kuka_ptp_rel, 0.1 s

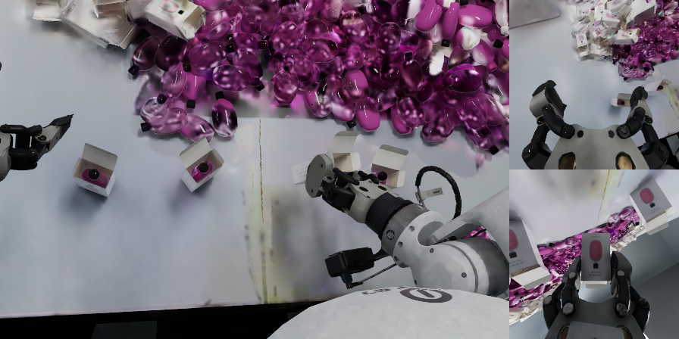R joints -163 68 114 -135 -108 -13 65, 296 -72 112, 62 40 -68, -11 90 43, 51. L joints 109 -79 -121 -132 50 -30 -61, 358 338 209, 78 -25 -58, -29 -96 2, 120. Camera 151 204 854, 19 -22 -96, -4 -98 21

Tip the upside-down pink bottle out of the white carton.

R: PTP_REL {A1 -0.64, A2 2.59, A3 0.32, A4 1.52, A5 0.73, A6 -2.49, A7 -0.19}
R: GRIP(48.1)
